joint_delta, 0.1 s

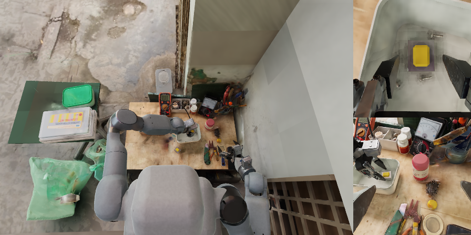R joints -123 69 70 136 28 -28 -30, 295 -320 260, 78 25 -58, 29 -96 -2, 101. L joints -16 -84 97 -77 -93 26 -7, 437 -143 34, 14 -38 -92, -94 -35 0, 54. Camera 60 -19 1337, 35 -1 -94, -2 -100 0

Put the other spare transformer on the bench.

L513489502522503496507497
